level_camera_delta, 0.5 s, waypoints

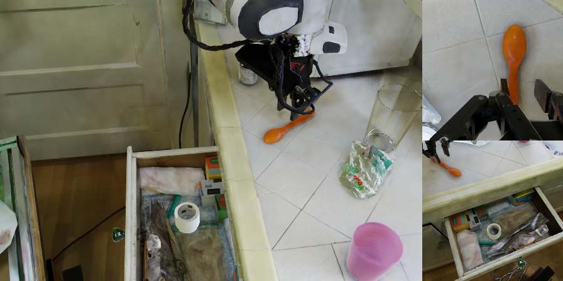R 167 576 652, 5 100 3, -60 1 80, 38. Camera 641, 0 72 70, 100 0 0

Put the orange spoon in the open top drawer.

R510510507501498501500
